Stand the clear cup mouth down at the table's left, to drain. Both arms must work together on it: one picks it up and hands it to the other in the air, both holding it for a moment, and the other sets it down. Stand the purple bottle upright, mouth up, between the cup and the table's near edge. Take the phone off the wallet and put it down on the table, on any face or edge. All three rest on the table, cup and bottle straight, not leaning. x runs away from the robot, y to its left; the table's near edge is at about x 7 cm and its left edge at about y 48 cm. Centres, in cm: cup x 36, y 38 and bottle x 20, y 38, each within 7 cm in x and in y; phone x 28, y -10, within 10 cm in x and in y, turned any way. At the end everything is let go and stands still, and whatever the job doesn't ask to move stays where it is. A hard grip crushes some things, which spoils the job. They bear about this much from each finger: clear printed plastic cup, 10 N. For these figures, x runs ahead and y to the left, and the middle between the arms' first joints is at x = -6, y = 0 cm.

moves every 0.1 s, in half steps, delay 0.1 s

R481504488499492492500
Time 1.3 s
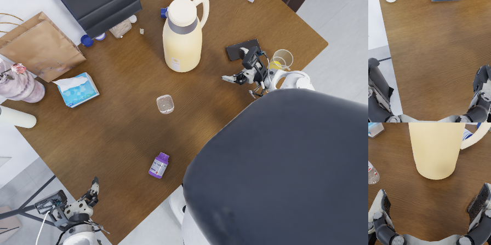C580 R540703344417529548551503586121e623682236 L414692224459553574588501547121e502682141

R462508478498484483500
R436508465500474474500
R421512455497468468500
R413510449499464466493
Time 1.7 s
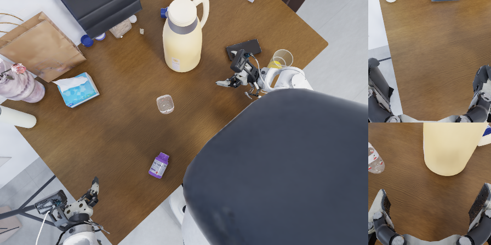C580 R530707337418546534537497593121e624683245 L414692224459553574588501547121e502682141

R413508449499464466493
R413508449499464466492
R411508451499464466500
R412510454499464466495
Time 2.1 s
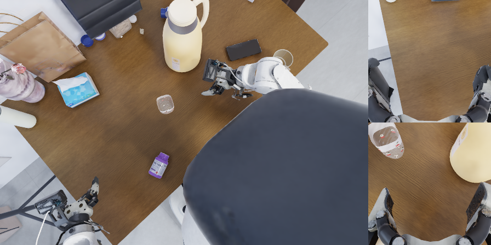C580 R513712326427568513511493599112e619686266 L414692224459553574588501547121e502682141

R413508455499464466500
R413508455499464466495
R411508455499464469500e398480621
R420506460499468472500e406470604
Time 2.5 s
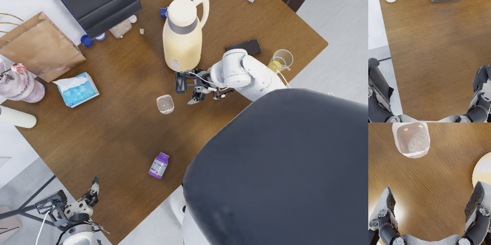C580 R499715316443582496488496599107e604687285 L414692224459553574588501547121e502682141

R438508472501474473500
R452504477499482482500
R467502487501486486500e459458559
R485502496502492491500e482472536
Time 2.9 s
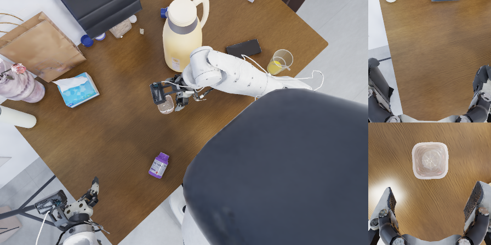C580 R488717309459590487471501596106e590681301 L414692224459553574588501547121e502682141

R495500503
hold
hold
hold
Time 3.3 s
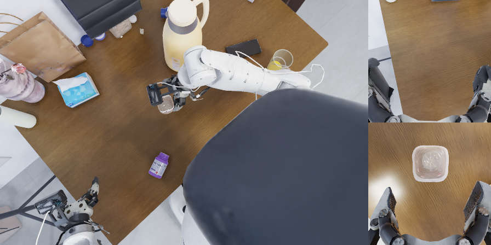C580 R486717309462591487469501595106e587678305 L414692224459553574588501547121e502682141

R492526494499502502489
R486550492499504502489
R484568485498502499491e499498502
R478566486e491494508
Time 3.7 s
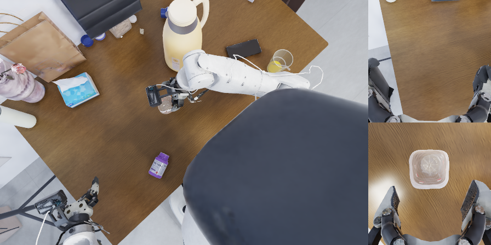C580 R483725307460591486471501596095e587679304 L414692224459553574588501547121e502682141

R484552495
R485538496
R488524496
R492518497e494490511
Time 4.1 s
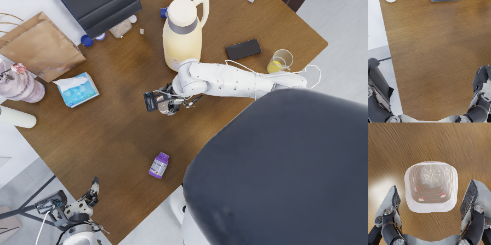C580 R480733307461591487471501596094e585679305 L414692224459553574588501547121e502682141

R495510496500500500475e497488513
R502504501501500498475
R500500500501500498484
hold
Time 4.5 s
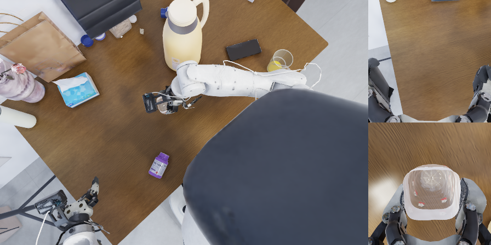C580 R480735307461591487471501596072e585678306 L414692224459553574588501547121e502682141

hold
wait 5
R500470500499500502495 L510500510505504494500
R500440500499500502508 L518500519510508485500
R488414496486506512500 L525502530514512475500
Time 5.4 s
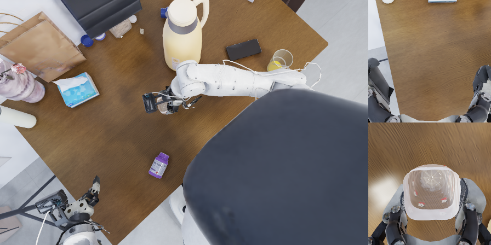C580 R480732306462591487470502596071e585677307 L416692225463552577589497545121e502682142

R483406489471510521500e518478522 L532502537519514472500
R483428489463514524500e530484516 L535502540521516470495
R482452491461516523500 L535504540519516469495
R484468485459516524500 L535504540519516469495
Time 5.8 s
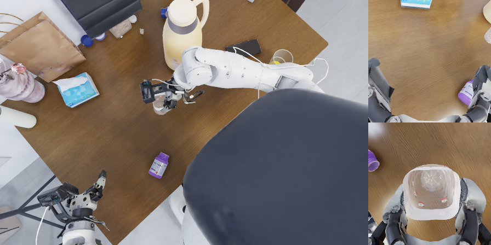C580 R476714301446578469477522595071e589675309 L424691234485545588590470531117e497683143

R484470485457514525500 L536504541520516468495
R487470485457514525500 L536504541520516468495
R485470486459516524500 L535504543519518469495
R485470483457516522500 L535504543519518469495e472502506
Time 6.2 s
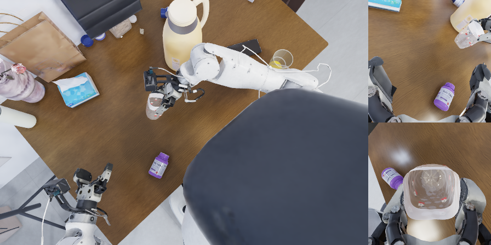C580 R471708297431558456480543588071e593678305 L431691242502533594584448516112e494684145

R484470482456514524500 L536502541519516469495e472502506
R484470482457514525500 L536504541519516469495
R484470482459516524500 L536504541520516468500
R484468482456514524500 L538504542520518468495
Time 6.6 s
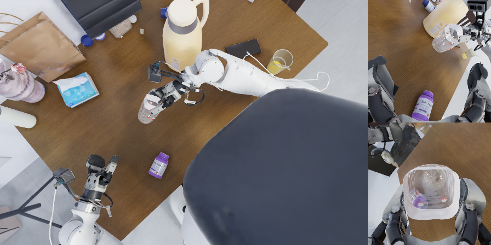C580 R467700293418530451479564574071e596683298 L439691251520516597571430497106e489685148

R484468482456514524500 L538504542520518468500
R484470485457516525500 L537502544520516468495e476506524
R484468482457514525500 L537502544520516468500e474504523
R487474485461512520500 L533506539517516472500
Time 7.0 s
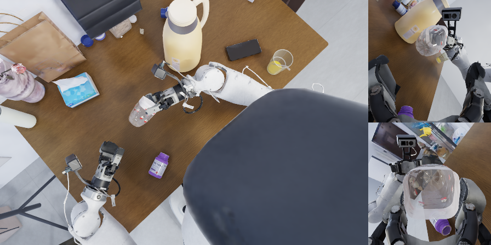C580 R463692289411500455472580554071e596688288 L447691260533494594552418477101e486687153

R489476489468512518500e489524443 L528506532513514477500
R493482492477508513500e490518454 L520504523509510482500
R495488496483506509500 L514504518507506488500
R499494502491504505500 L507502511504502495500e487498500
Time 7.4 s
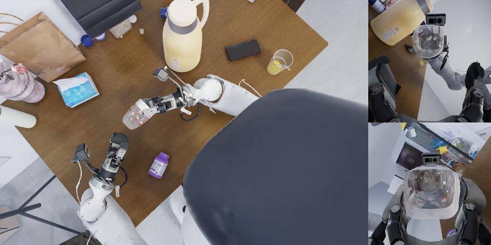C580 R460687286409481462466585539071e594692279 L453691266539480590537414465100e483688158

L502502504e488496493
L500504500
R500498503
R500498503
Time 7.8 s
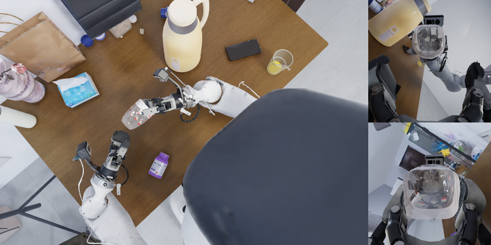C580 R460687286409479464465586537071e594693278 L454691267539479590535414464100e482688159

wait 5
L511496521500500500488
L521490544500500500488
L530480559501502498491
L532476560
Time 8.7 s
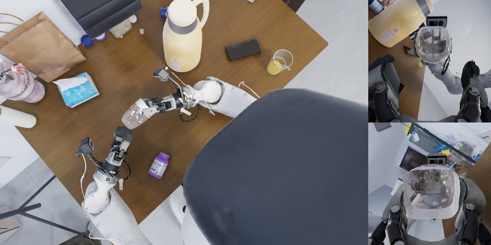C580 R460687286409479464465586537071e594693278 L456691274539480590535413466088e483688162

L526476548
L520478536
L514484524
L512486517
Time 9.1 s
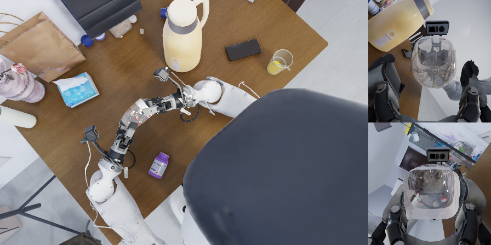C580 R460687286409479464465586537071e594693278 L460689281539480590535413465088e484689167

L507488508503500500475
L505490504503500500475
L504492501502500501484
L504494501
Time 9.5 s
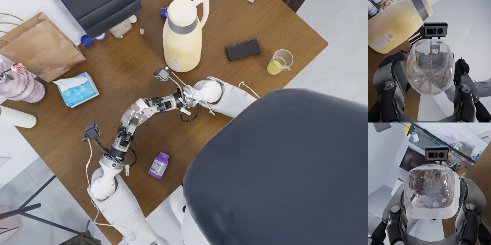C580 R460687286409479464465586537071e594693278 L461688283539479590535413465065e484690168

L504494501
L504494501
L503496500
L503498500
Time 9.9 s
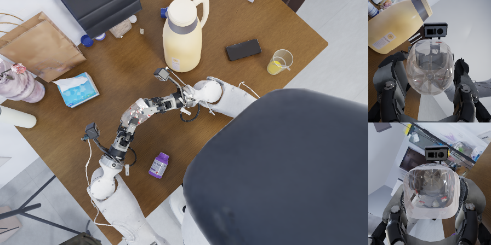C580 R460687286409479464465586537071e594693278 L460688283539479590535413465065e484690168

L503498500
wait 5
R501500498500500500530 L503498500500500500495
R501500498500500500530 L503498500500500500508
R500502500500500500520
hold
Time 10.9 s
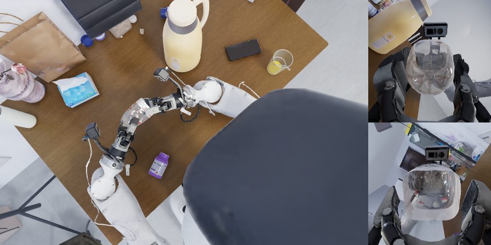C580 R460686286409478464465586537098e594693278 L461687283539479590535413464065e484690168

hold
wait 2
R525506510 L485502486496500505500
R552512521 L471502472490500510500
R587524535513496490500 L452512457482500519500
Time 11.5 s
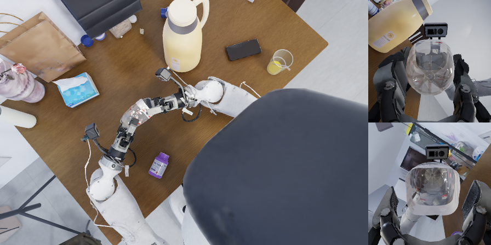C580 R463687287410478464464586537100e597692279 L460688281540482590536413466065e483689167

R606532540524490483500 L445520450476500527500
R599528542534486476500 L441526452474498530500
R587526535541484471500 L446526455477500530500
R581520533544482473500 L448528456475500529500
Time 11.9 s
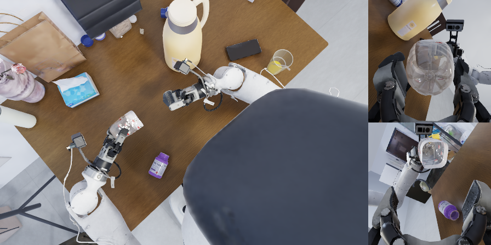C580 R482694294411498454472582549100e611685286 L449692271541504591552417480065e475686159

R581522533544482473500e549448544 L446526458475500529500
R581522533542482472500e544446537 L446522458475500529500
R580520535542484472500 L446524458475500529500e453464463
R581524533543484471500 L446524458475500531500e452460460
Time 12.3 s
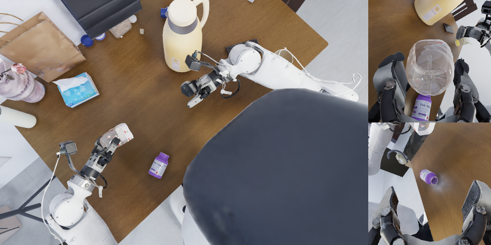C580 R500700300421530447479569569100e622673295 L438698262538529588567426495065e468681153

R581524533543482471500 L448528459474500530500
R583524540542482472500 L450526461475500529500
R584524545542482472500 L448524459475500529500
R590530563541482471500 L448522459475500529500e464460474
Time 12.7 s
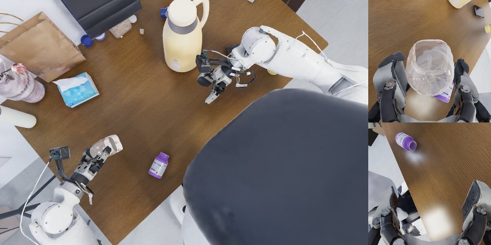C580 R519706310439564453482546587100e630659302 L426705252528555579583445509065e460674146

R594532578541482471500 L446522458475500529500e464458474
R590534599538486474500 L449526458475502529500
R584532607533486478500 L450526461475502529500
R577532616526490480500e494468521 L450524461475500529500
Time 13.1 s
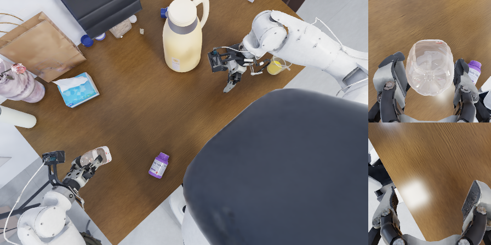C580 R536713326456583465477528593100e632651305 L417709244517571569591463517065e455668143

R571530620522492484500e488478521 L448524459475500529500
R572530622522492484500 L449526458475500529500e475466486
R569530620522494484500 L451526459473500527500e477466487
R563530618525498487500 L456548463476502524500
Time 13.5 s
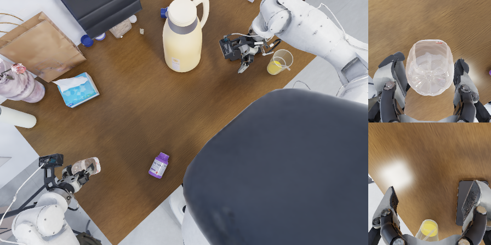C580 R554721353471593478472513595100e630646310 L405715234498586552597489522065e451663141

R540514575513496493500e490408538 L476534481489502514500
R537510557512496491500e487422533 L476548479489500511500
R535508556511498493500e483434528 L480536484491498508500
R543504559508496493500e481432524 L495520491
